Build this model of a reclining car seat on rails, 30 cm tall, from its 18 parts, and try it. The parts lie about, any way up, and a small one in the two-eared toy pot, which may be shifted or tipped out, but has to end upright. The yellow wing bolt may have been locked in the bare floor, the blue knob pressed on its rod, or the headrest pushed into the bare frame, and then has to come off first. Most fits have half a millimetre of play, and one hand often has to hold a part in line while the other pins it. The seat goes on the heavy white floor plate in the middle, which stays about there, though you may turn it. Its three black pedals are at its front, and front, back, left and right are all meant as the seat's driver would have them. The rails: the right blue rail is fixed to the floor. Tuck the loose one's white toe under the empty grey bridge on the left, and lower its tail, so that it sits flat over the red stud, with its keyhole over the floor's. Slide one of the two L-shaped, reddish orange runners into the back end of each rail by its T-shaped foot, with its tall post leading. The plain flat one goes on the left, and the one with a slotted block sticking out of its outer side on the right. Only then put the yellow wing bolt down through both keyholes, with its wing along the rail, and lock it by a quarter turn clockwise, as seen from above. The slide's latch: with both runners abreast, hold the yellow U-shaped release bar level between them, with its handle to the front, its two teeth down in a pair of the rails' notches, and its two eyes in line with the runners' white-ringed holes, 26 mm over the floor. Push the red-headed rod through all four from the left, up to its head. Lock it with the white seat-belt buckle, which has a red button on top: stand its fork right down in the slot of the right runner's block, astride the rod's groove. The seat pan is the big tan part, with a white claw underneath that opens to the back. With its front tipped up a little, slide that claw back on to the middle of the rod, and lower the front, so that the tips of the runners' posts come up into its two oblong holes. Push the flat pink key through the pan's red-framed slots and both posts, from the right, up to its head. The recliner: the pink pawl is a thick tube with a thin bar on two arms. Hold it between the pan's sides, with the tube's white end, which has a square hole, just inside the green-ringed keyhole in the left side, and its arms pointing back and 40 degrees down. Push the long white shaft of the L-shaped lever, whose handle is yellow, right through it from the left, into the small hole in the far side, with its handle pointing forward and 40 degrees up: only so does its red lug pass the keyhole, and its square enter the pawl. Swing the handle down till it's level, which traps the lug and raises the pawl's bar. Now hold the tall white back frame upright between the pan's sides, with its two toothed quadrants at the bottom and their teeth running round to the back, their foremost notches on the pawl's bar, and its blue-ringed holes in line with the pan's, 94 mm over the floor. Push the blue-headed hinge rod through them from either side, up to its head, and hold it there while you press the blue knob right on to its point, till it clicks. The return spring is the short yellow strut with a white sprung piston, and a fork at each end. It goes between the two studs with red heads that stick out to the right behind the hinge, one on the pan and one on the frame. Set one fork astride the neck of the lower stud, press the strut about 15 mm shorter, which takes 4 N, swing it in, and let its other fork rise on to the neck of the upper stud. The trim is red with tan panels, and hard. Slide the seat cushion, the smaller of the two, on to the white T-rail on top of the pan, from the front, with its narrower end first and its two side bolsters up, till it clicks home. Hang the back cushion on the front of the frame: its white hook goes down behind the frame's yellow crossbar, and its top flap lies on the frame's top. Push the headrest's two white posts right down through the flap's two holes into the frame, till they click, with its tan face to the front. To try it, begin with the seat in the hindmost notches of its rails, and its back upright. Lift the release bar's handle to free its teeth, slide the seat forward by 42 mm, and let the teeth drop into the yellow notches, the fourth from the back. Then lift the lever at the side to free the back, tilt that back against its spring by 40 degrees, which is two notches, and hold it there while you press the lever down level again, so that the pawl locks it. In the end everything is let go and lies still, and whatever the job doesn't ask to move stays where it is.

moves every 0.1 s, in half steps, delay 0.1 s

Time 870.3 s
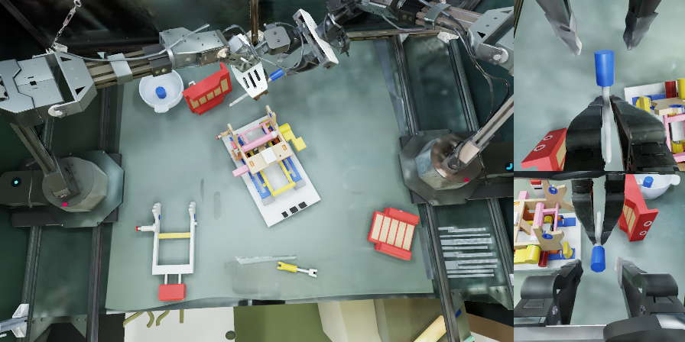C575 R510680366433568470461502592035 L501688362543589517540498408006

R488514495 L510470499502500492494
R490514495 L510472497502500492494
R494508496 L510470499502500492494
R494508498500500498500 L510470499502500492494
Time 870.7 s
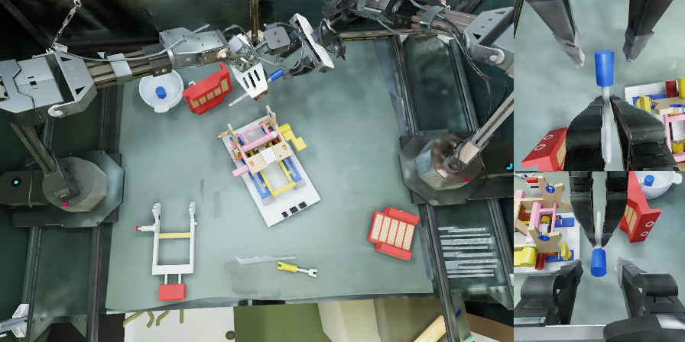C575 R509683365433568471461501592035 L501688362543589517540498408006

R492510498 L510470499504500492494
R494508498 L510470501504500492494
R492504500 L510470499504500492494
R494502502 L510472499504500494494
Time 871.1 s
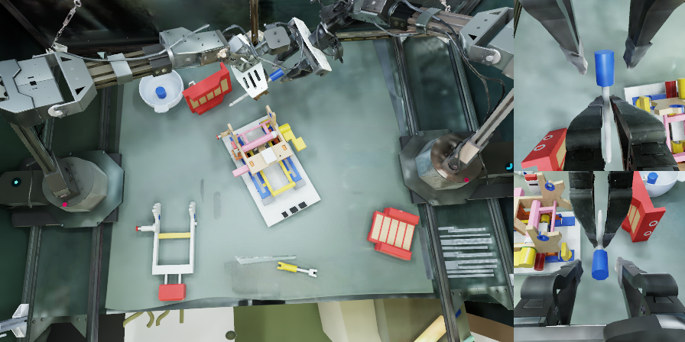C575 R508685365434569471461502592035 L501688362543589517540498408006

R494500502 L508472500502500494494
R496498502 L508472499502500492494
R498496504 L510470499502500492494
R498496504 L510470499504500492494
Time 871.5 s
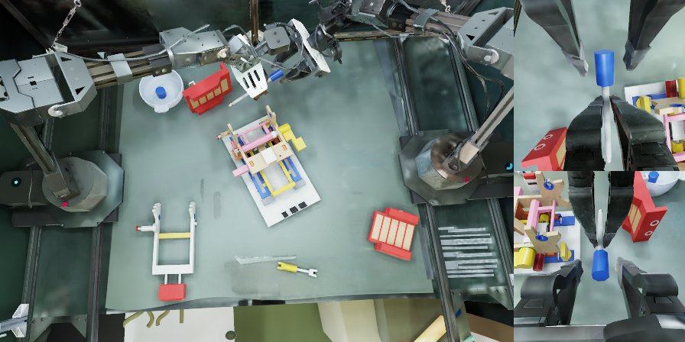C575 R507685364434569471461502592035 L501688362543589517540498408006

R498496504 L510470501504500492494
R498494504 L510470501504500492494
R498494504 L510470499504502492494
R498494504 L510470499502500492494
R498494504 L510472499502500492494
R498494504 L510472499502500492494
R498494504 L508472499504500494494
R498494504 L508470500504500492494
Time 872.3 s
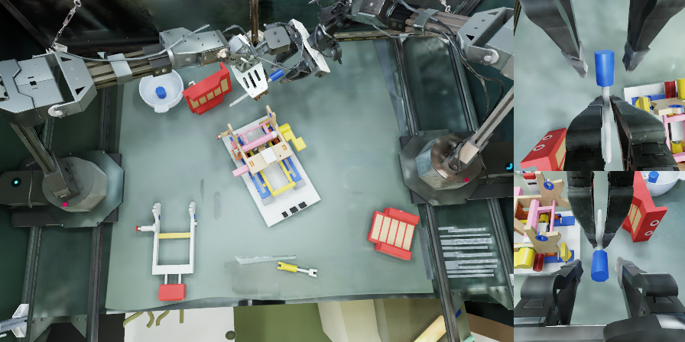C575 R507685364434569471461502592035 L501688362543589517540498408006

R498494504 L510470499504502492494
R498494504 L508472499502502494494
R498496502 L508472499504500494494
R498494504 L508470500504500492494
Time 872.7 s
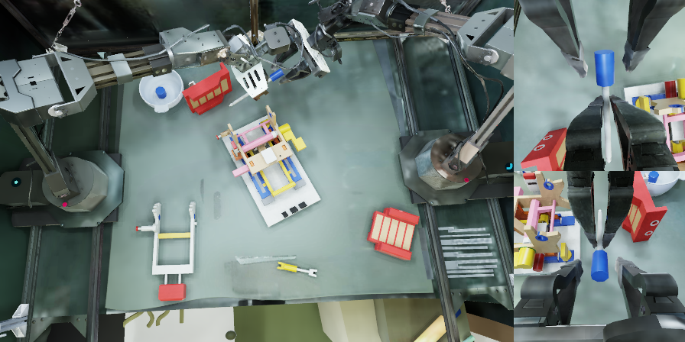C575 R507685364434569471461502592035 L501688362543589517540498408006

R498496502 L510470499504500492494
R498496502502500500464 L510470501502500492494
R498496502502500500464 L510472499502500492494
R500494502500502500479 L510470499502500492494
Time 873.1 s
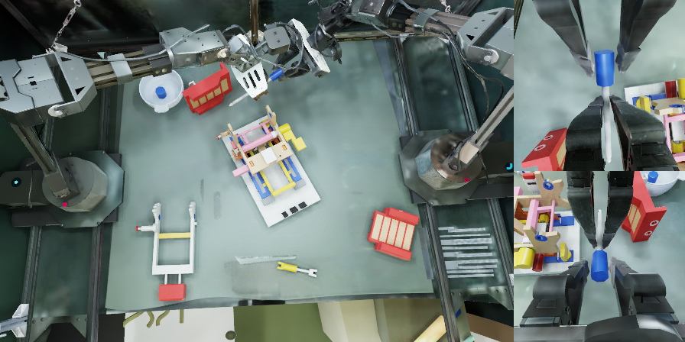C575 R507685364434569471461501592018 L501688362543589517540498408006

R500496500500500500482 L508472500502500492494
R500496502502500500482 L510472499502500492494
R500498502500500500482 L508472499504500494494
R498496502 L508472500504500494494
R498494502 L510470501504500492494
R500496502 L510470501504500492494
R500496502 L508472500502500492494
R500496502 L508472500502500492494
R500496502 L510472499502500492494
R500496502 L510472499502500492494
L510472499502500492494
L508472499504500494494
R498496502 L508470500504500492494
R498496502 L510472499502500492494
L508472499502500494494
R498496500 L508472499502500494494
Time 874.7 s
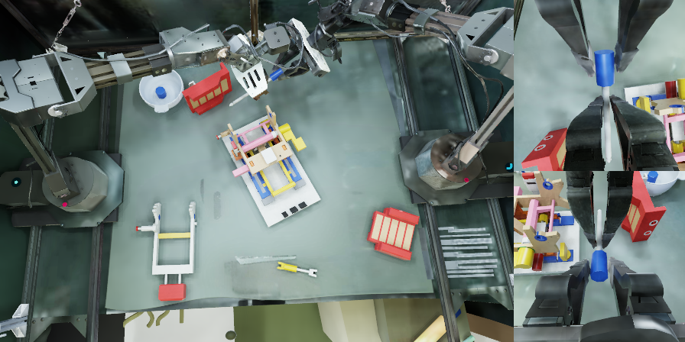C575 R507685365434569471461501592018 L501688362543589517540498408006

L508472500504500494494
R498496502 L508474500504500494494
L508474500502500494494
L510472499502500494494
L508474499502500494494
L508474500502500494494
L508474499502500494494
L510472499504500492494
L510474499502500492494
L508474499502500494494
L508474499502500494494
L508474499502500494515
L508474499502500494515
L508474499502500494511
R502504498 L508474499502500494500
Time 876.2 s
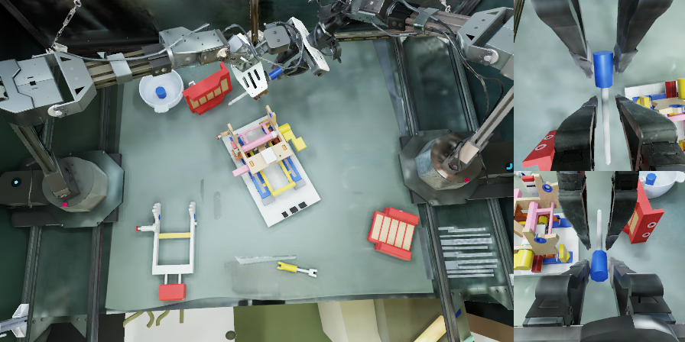C575 R507684365433569471461501592018 L501687362543589517540498408020

R502504498 L508478497502500494500
L506486498
R504504498 L506488498
R504504498 L504490500
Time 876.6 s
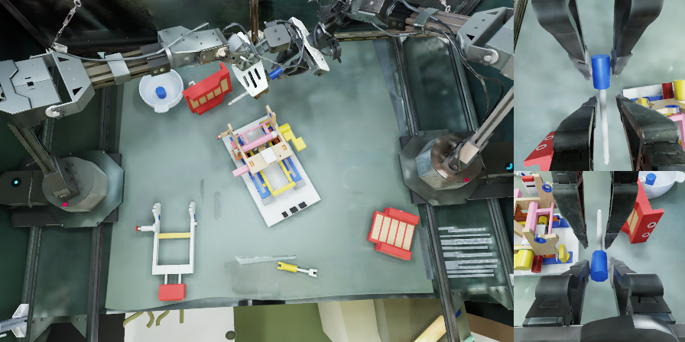C575 R507684365433569471461501592018 L501686362544588517539498408020

R504504498 L504490500
R502504498 L504488500
R502504496 L504488500
R502504498 L504490500
R502504498 L502492500
L504492500
R504504498 L502494500
R504504498 L502494502
R504504498 L502492500
L502492500
R502504498 L502494500
R504504498 L502496502
L504492500
R502504498 L502496500
R504504498 L502496500
R504504498 L502496500
R502504498 L502496500
L500494500
hold
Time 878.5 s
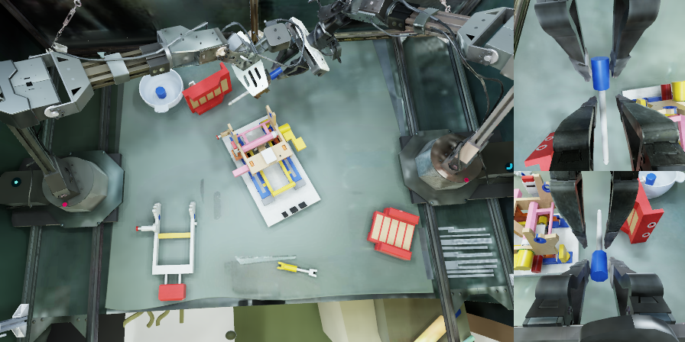C575 R507684365433569471461501592018 L502685362545587518540498408020

R504504498
R502504498
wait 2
R504504498
R502502498
R502504498
R502502496
R504504498
R502504498 L496492496
L490482495
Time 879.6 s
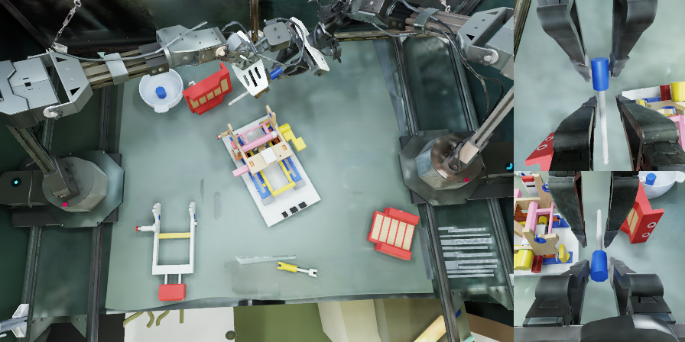C575 R507684365433569471461501592018 L502684362546587518540498408020

R504504498 L483470483500504502500
L480462469500508504500
R510490499 L486480443499516510500
R516478497498498500490 L493498423499522516500
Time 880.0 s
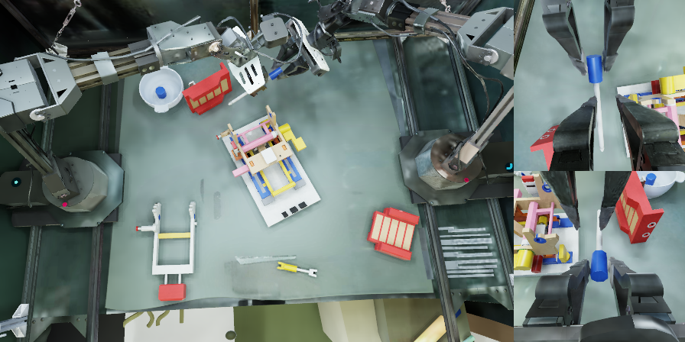C575 R507684365434569471461501592018 L500677357546587517537499407020

R518474497 L497510428499520516500
R530456500496496504490 L497514426499522516506
R540440502496496504490 L497514426501524516506
R544434501494494506490 L495516424501524516500
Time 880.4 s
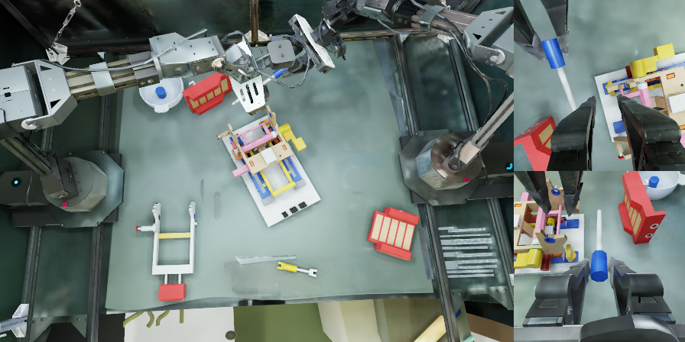C575 R511679364434568467459504591018 L501677344541591511525501403025

R554444499494494508490 L493516419501526518500
R562458496491494509490 L489516419503526518500
R566466494491494511490 L487514423503526518500
R573484487489496517490 L485512423503526516500
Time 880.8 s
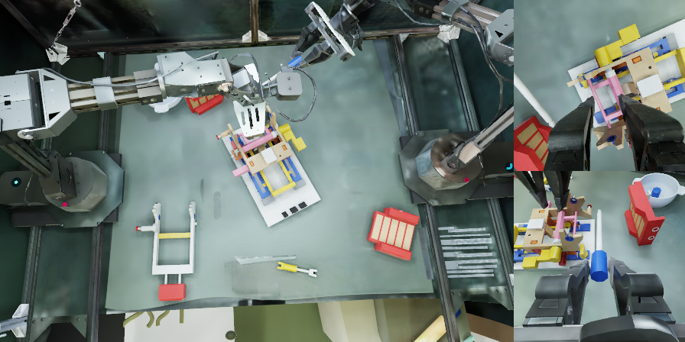C575 R520671364432563462456506590018 L500678329534594506510503401025

R575496481487496523490 L481512421503528518500
R573502483487498523490 L481510427503526518500
R567500482488502525490 L477512424505526518500
R561500480490504527490 L473510424505528518500
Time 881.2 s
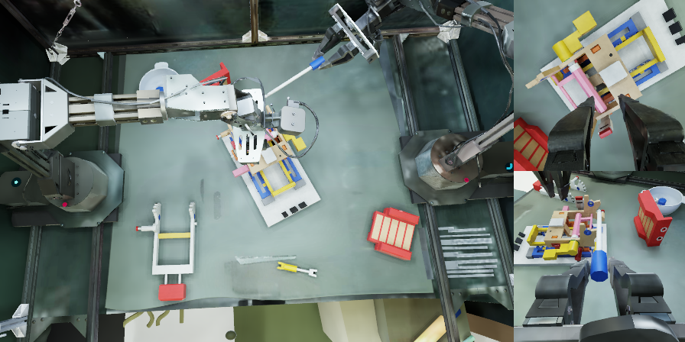C575 R533670362425550457454506588018 L498679315526597503494505400025

R555498481492504526490 L476508432505526516500
R541518487493504522490 L470510432505526518500
R529534490495504518490 L466510430505526518500
R520540493495504514490 L470504436505524516500
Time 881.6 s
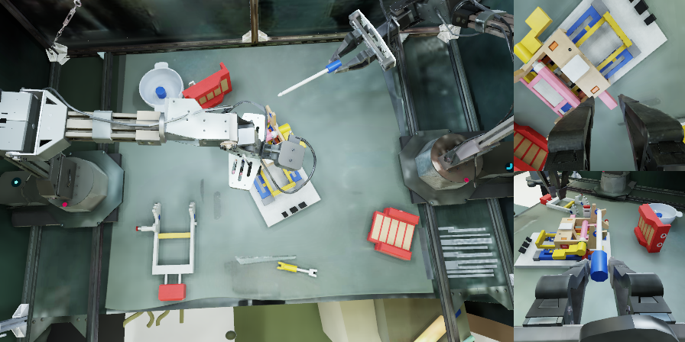C575 R540672361417538458455500589018 L494679302517598502478506403025

R514560495494504506490 L468504438507526516500
R508578495494502502490 L464504440509526517500
R504582492494500500490 L465502444507526516500
R505566490494500500490 L462502439507528516500
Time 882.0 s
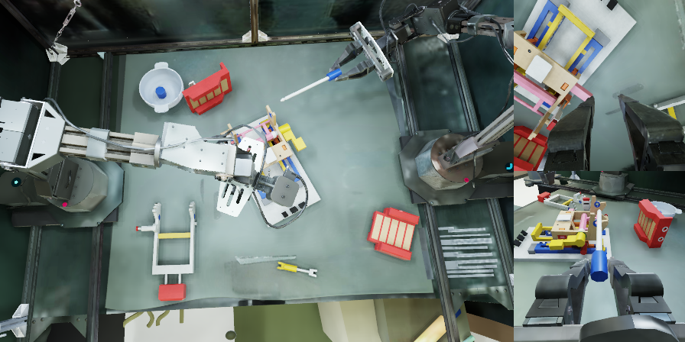C575 R541682361416535459456499590018 L488679290509600504463507408025

R507554490494502500490 L458504439509528517500
R507542488 L463504448509524515500
R507526490 L461512449509526515500
R505514490 L457524449511528517500
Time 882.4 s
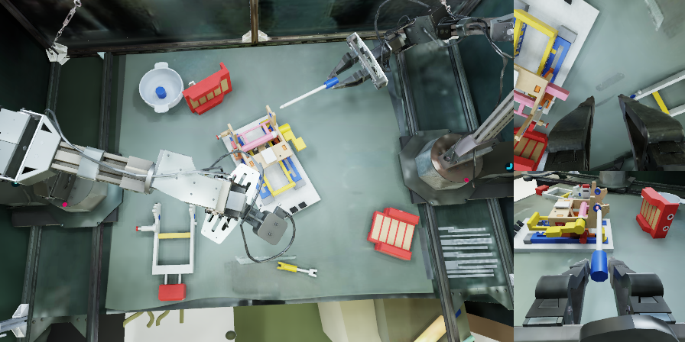C575 R542688360416535459456500590018 L482679279503600507448508415025

R504510492 L459528457511524517500
R504508492 L453538457511524517500
R505508490 L447548457513526519500
R504508492 L452548463513524519500
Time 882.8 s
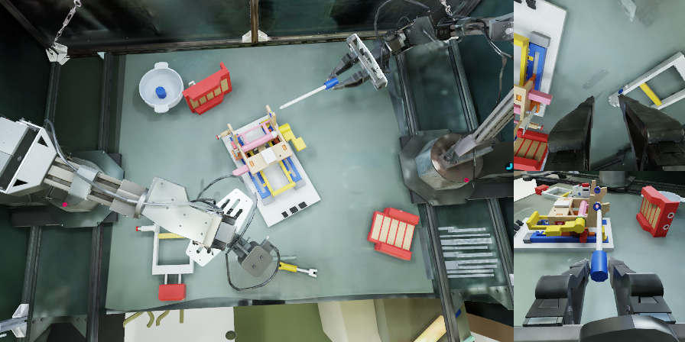C575 R542689360416535459456500590018 L476681270498599512436508424025

R505508490 L448552463515526519500
R504508492 L442556464517528521500
R504508492 L448550473515524519500
R504508492 L444550472517526519500
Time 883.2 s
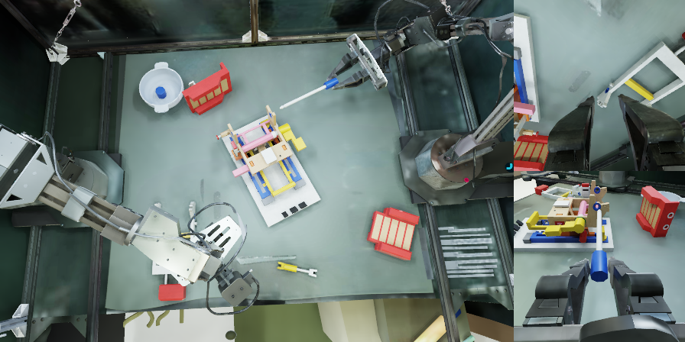C575 R541689360416535459456500590018 L468686262494598519424508435025

R504508492 L437552474519530519500
R504508492 L447546481517524519500
R504506492 L441546480517526519500
R502502496 L437548482519530519500
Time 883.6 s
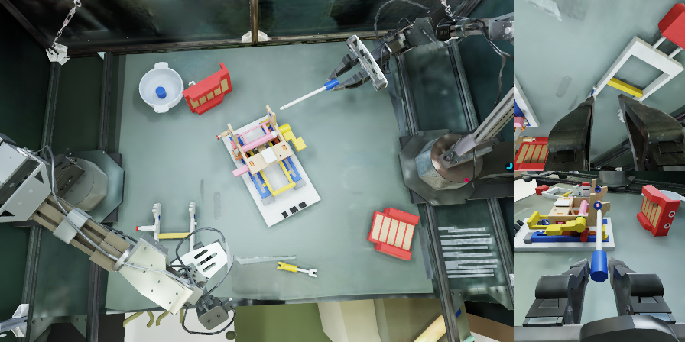C575 R542690360416535459456501590018 L460691256492596527415507448025

L448542491517524515500
R500500496 L443540488519526515500
L432546492523530517500
L446538499519522515500
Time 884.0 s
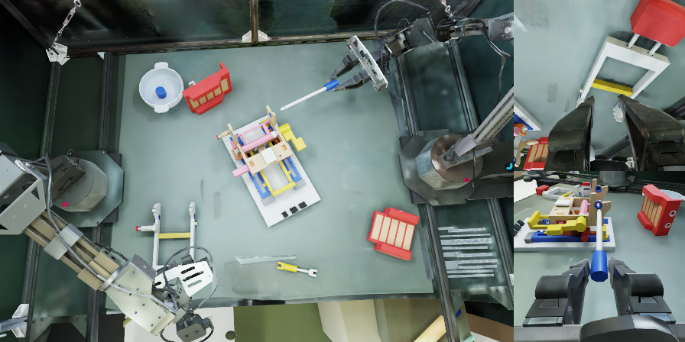C575 R542690360416535459456501590018 L451696252491593536407506463025

L446536499519524515500
L450534505521524513500
L449534507521524513500
L452530505519522513500
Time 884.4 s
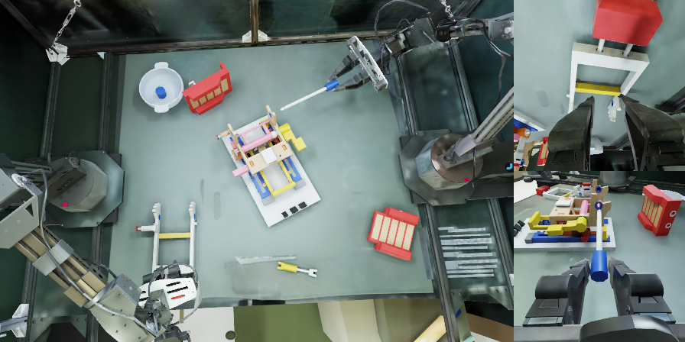C575 R542690359416534459456501590018 L443699249493590543403504477025

L459528511517518511500
L465526514517516509500
L471524514515514509500
L473524514515512509500
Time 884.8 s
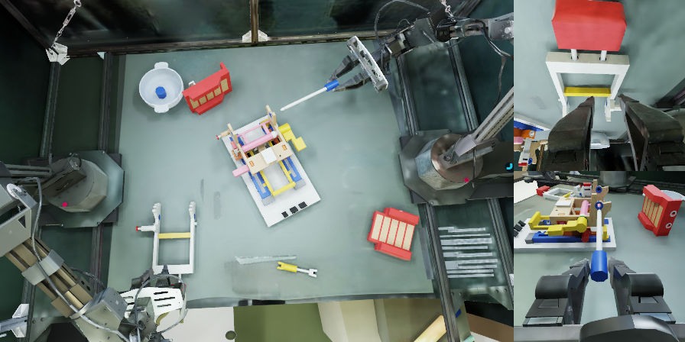C575 R542690359416534458456501590018 L437701248495587548401502486025

L479520517513508509500
L479520517513508509500
L481518517514508507500
L477520517515510509500
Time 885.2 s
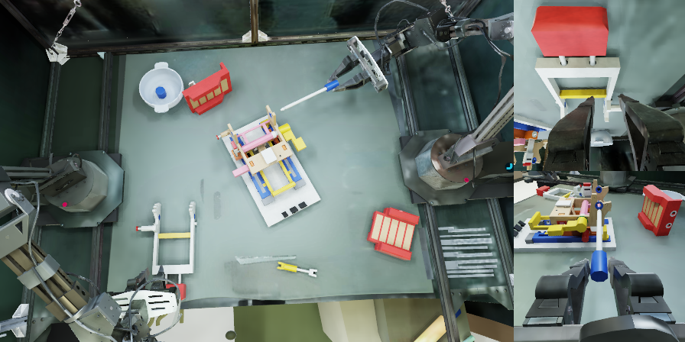C575 R542690359416534458456501590018 L435702247497586551400501491025

L479518517513508509500
L485516517512506507500
L493514518512502505500
L493514518510502505500
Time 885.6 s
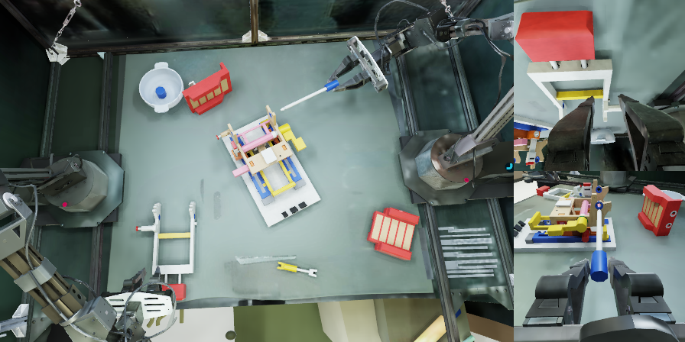C575 R542690359416534458456501590018 L433703247497585552400501494025

L493514518510502507500
L493514518510502505500
L493514516510500505500
L493512516510500507500
L493512518510500507500
L493514516508500504500
L495514514508500504500
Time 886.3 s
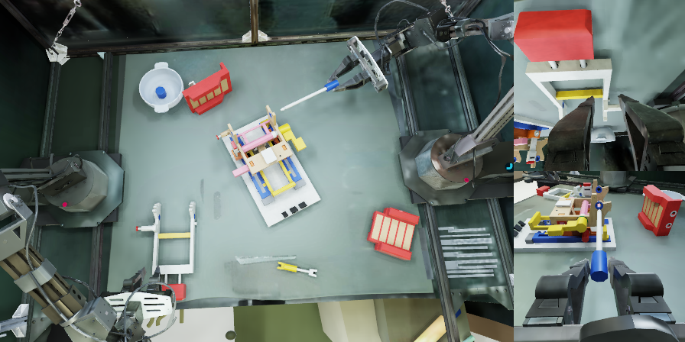C575 R542690359416534458456501590018 L433703247497585553400501494025

L495512516508500504500
L493512516510500505500
L495512516508500504500
L493512518510500507500
L495512516508500504500
L493512518510500505500
L493514516508500504500
L495512516508502504500
L495512516508500504500
L493512516510500505500
L493512518510500507500
L493512518510500507500
L495512516508500504500
L495512516508500504500
L495514516508500504500
L495512516508500504500
L495512516508500504500
L493512516510500505500
L493512516510500505500
L493512516510500507500
L495512516508500504500
L493518520508500504500
L493520524506502504500
L492528530504502506500
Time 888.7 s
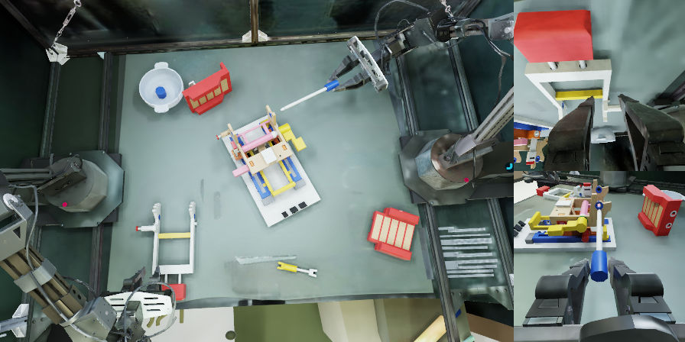C575 R542690359416534458456501590018 L433704248497585553400500495025

L492530536504500506500
L492530536504500506500
L494526534502500504500
L494522532
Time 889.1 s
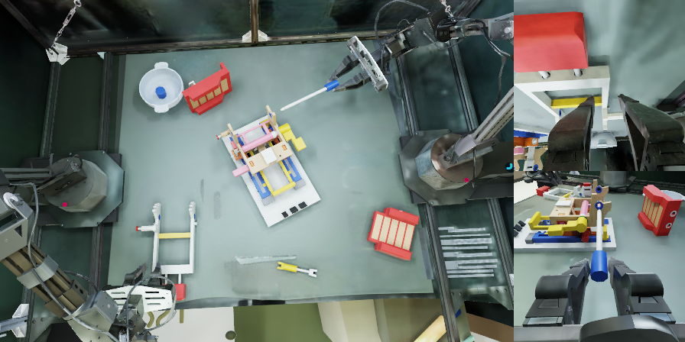C575 R542690359416534458456501590018 L432708250497586551400499496025

L494516528504500504500
L494516528506500504500
L496518528506500504500
L496518530506498504500
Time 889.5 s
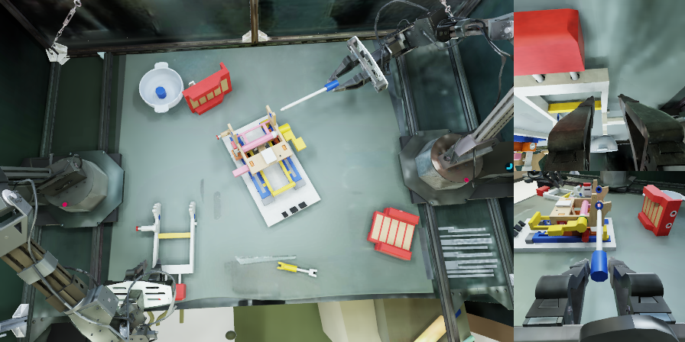C575 R542690359416534458456501590018 L432710252498586550400499496025

L496516528506498504500
L496516526506500504500
L495512524506500504500
L495510524508500504500
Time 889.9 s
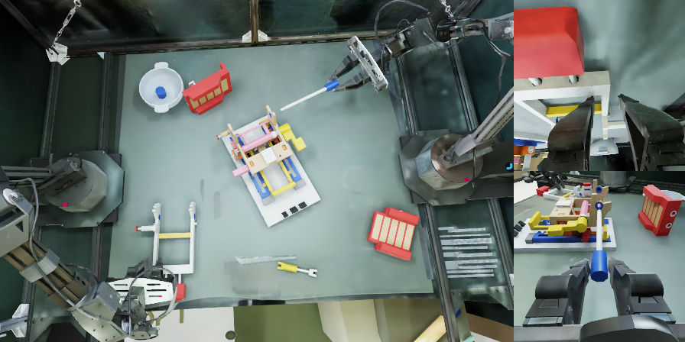C575 R542690359416534458456501590018 L432711253498587550400499496025

L497508522508500504500
L497506520508500504500
L495508520508498504500
L497508522508498506500
L497508520508500504500
L495508520508500504500
L495508520508500504500
L495508520508498504500
L495508518506498504500
L495508520508500504500
L495508520508498504500
L495510522508498504500
L495512522506498504500
L495516524508500504500
L494518528508498506500
L494520532508498506500
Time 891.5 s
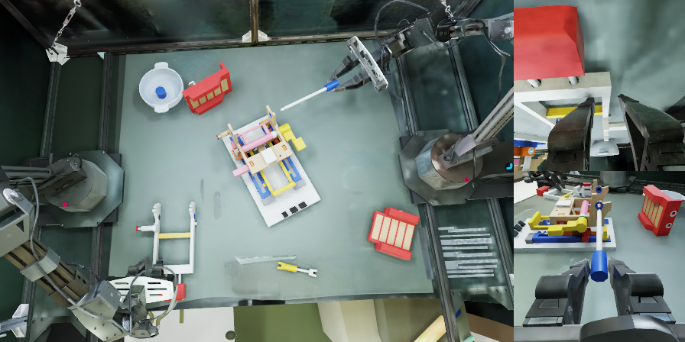C575 R542690359416534458456501590018 L432712253498587549400499497025

L494520532508498506500
L494520530510498507500
L494518530510498507500
L494516528510500505500
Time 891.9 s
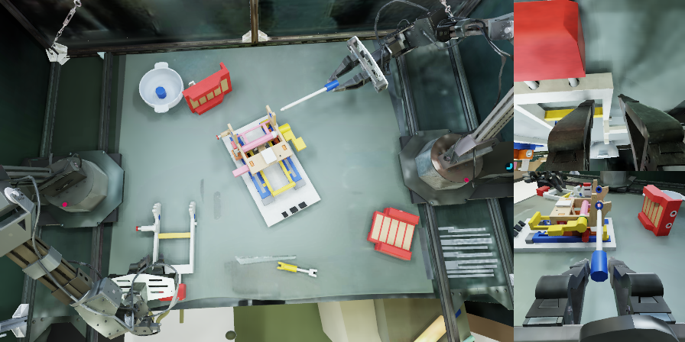C575 R542690359416534458456501590018 L432713255497587549400499496025

L492516526510500505500
L493514524508500506500
L491514521508498506500
L491512523510498507500
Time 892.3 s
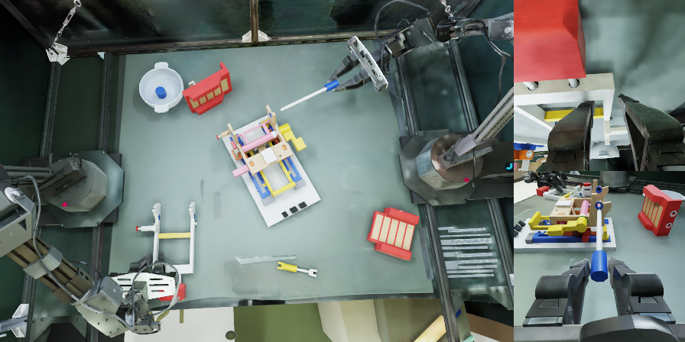C575 R542690359416534458456501590018 L432714255498587549400499496025

L491512523510498507500
L493512524510498507500
L493512522510498507500
L491512523510498507500
L493512522508498506500
L493512522508498504500
L493512524510498505500
L493512522510500507500
L493512522510500507500
L493512520508500504500
L493512522508498504500
L493514524510498507500
L492514526510498507500
L490516527512498507500
L490518527512498507500
L490516527512500507500
L492514526510500507500
L493514524510498507500
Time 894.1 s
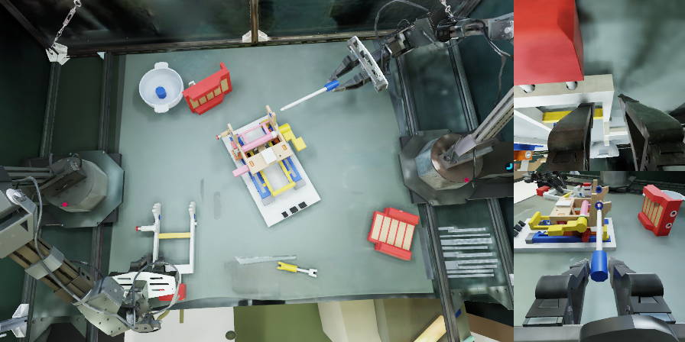C575 R542690359416534458456501590018 L432714256497586550400499496025

L493512524510498505500
L492512526510498507500
L493512522508498506500
L493514524510498507500
L491512523510498507500
L493512524508498504500
L493512524508500504500
L493512524508500504500
L493510522510498507500
L493510522510498507500
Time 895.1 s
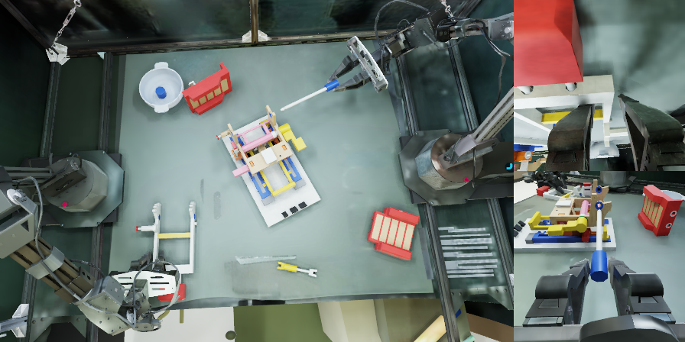C575 R542690359416534458456501590018 L432715256497586550400499496025

L493510522508498504500
L493510520508498504500
L495510520508498504500
L493510520508500504500
L495510520508500504500
L493510522508498506500
L493510520508498504500
L493510520508498504500
L493510520508498504500
L493510520508498504500
L493510522508498506500
L493510520508498504500
L493510520508498504474
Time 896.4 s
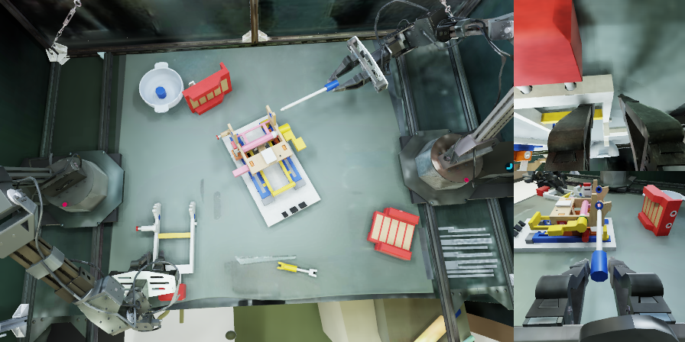C575 R542690359416534458456501590018 L432715256497586550400499496025

L495510520508500504474
L495510522510500505487
L493510522510498507493
L493510522508498504492
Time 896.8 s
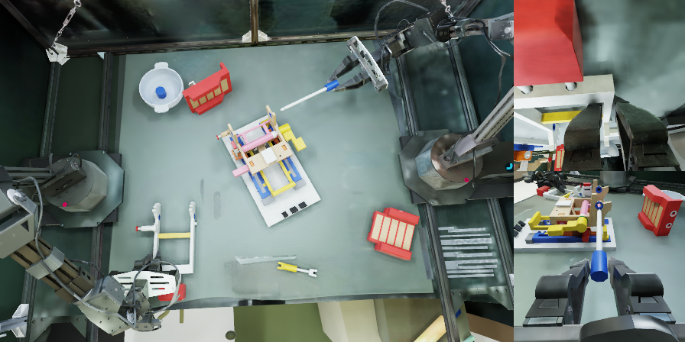C575 R542690359416534458456501590018 L432715256497586551400499496008

L493510520508498504492
L493510520508498504492
L493510520508498504492
L493510520508498504492
L495510520508500504492
L493510522508498506492
L493510520508498504492
L493510522510498505492
L493510522508498504492
L493510520508498504492
L495510520508498504492
L493510520508498506492
L495510520508498504492
L495510520508498504492
L493512522508500506492
L493506520506498504492
L495500518504498504492
L495494518502498504492
L493488518498498504492
L495480518496500504492
L495476518492500503492
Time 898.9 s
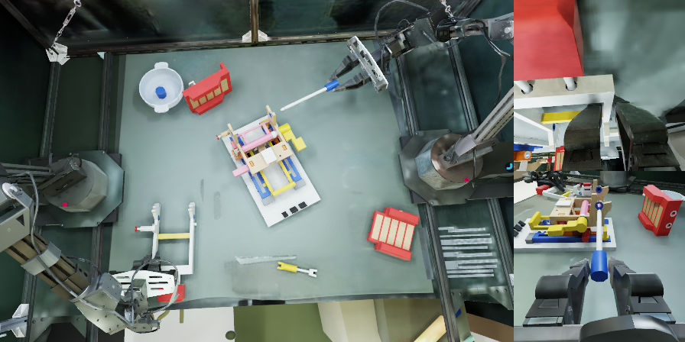C575 R542690359416534458456501590018 L432712256497589546400499496008

L495472522490498503492
L495470524488498505492
L495466522486498505492
L495468522486498505492
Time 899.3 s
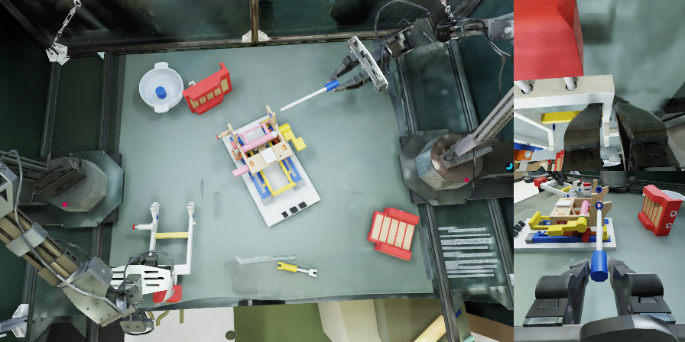C575 R542690359416534458456501590018 L432705256497593536400499496008

L495466524484498503492
L494464526482498503492
L494462526480498505492
L494462526478498505492
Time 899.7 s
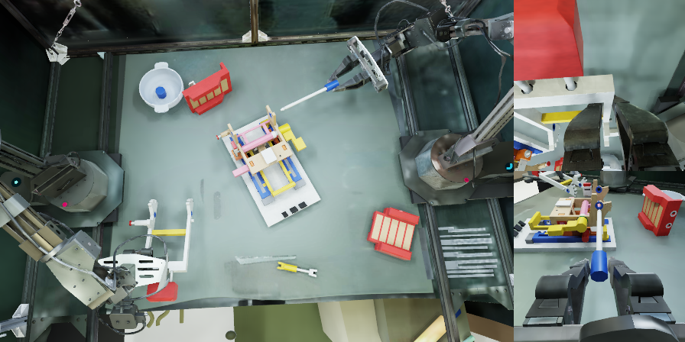C575 R542690359416534458456501590018 L432696258498598522400499497008

L493472524482498505492
L493480522488498505492
L493496516496498506492
L493508514502500506492
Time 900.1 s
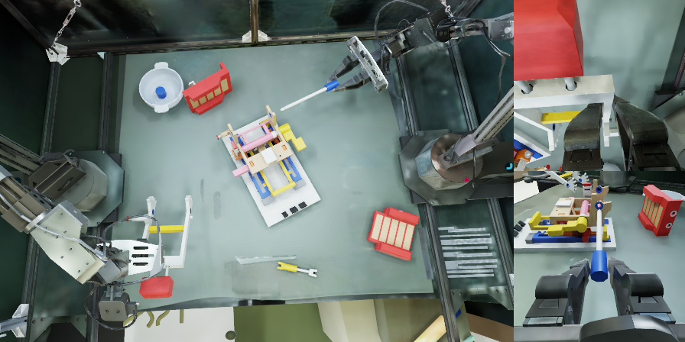C575 R542690359416534458456501590018 L432689260499600510400500496008

L493514514505500508492
L495516512506500506492
L495516512506498506492
L495516512506498506492
